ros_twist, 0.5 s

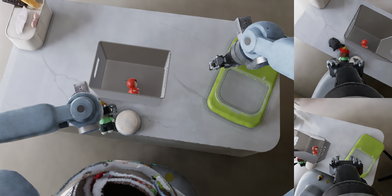R 515 -216 198, 16 13 -98, 31 -95 -8, 55. L 309 182 101, 19 5 -98, 44 -90 4, 91. Camera 98 -18 1078, 29 4 -96, 14 -99 0

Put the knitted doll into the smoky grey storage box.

right_twist: {linear: {x: 0.000, y: -0.001, z: 0.000}, angular: {x: 0.00, y: 0.00, z: 0.00}}
right_gripper: {position: 0.056}
left_twist: {linear: {x: 0.015, y: 0.006, z: -0.056}, angular: {x: 0.00, y: 0.00, z: 0.00}}
left_gripper: {position: 0.090}
